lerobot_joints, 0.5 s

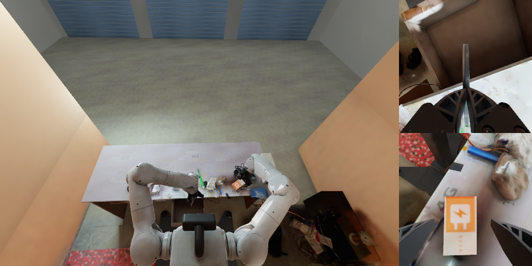R joints 21 -47 -66 -74 35 -31 54, 418 -313 74, -17 26 -95, 84 54 0, 79. L joints -20 -73 45 -111 13 -18 -40, 310 30 60, 0 -7 -100, 35 93 -6, 8. Camera -43 8 1246, 62 -1 -78, 0 -100 1
{"right_j1.pos": 21.2, "right_j2.pos": -46.9, "right_j3.pos": -65.9, "right_j4.pos": -73.8, "right_j5.pos": 35.1, "right_j6.pos": -31.1, "right_j7.pos": 53.8, "right_grip.pos": 99, "left_j1.pos": -20.0, "left_j2.pos": -73.1, "left_j3.pos": 44.8, "left_j4.pos": -110.9, "left_j5.pos": 13.0, "left_j6.pos": -18.4, "left_j7.pos": -40.5, "left_grip.pos": 10}

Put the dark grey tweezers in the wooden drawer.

{"right_j1.pos": 21.2, "right_j2.pos": -46.9, "right_j3.pos": -65.9, "right_j4.pos": -73.8, "right_j5.pos": 35.1, "right_j6.pos": -31.1, "right_j7.pos": 53.8, "right_grip.pos": 100, "left_j1.pos": -17.1, "left_j2.pos": -74.6, "left_j3.pos": 51.0, "left_j4.pos": -121.3, "left_j5.pos": 1.6, "left_j6.pos": 8.4, "left_j7.pos": -40.5, "left_grip.pos": 0}
